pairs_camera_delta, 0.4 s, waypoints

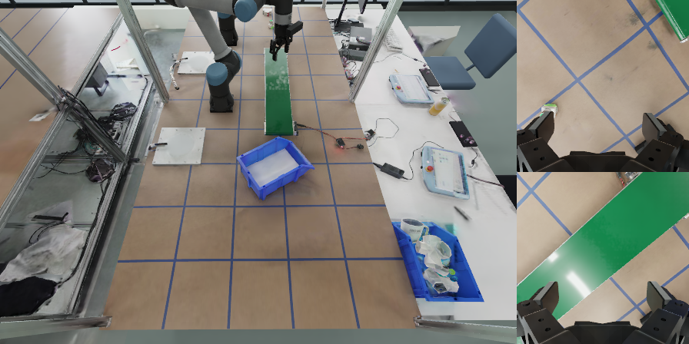R 111 -582 1115, 2 53 85, -66 64 -38, 85. L 99 -1184 1494, -2 50 86, -63 66 -40, 85. Camera 996, 0 -50 -86

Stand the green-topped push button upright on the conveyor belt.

L: position x=+13 y=+0 z=+27 rotation rx=+0.0 ry=-4.3 rz=-7.5
